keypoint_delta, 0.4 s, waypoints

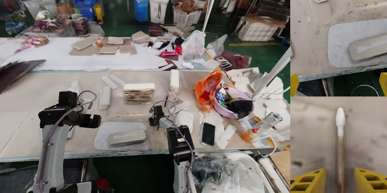R 85 866 542, -17 84 51, 95 0 32, 34. L -283 575 358, 4 88 48, 100 0 -9, 94. Camera 879, 2 73 68, 100 -2 0

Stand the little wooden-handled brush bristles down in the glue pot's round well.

R501504499535503506470503484 L502500500500502498501500501
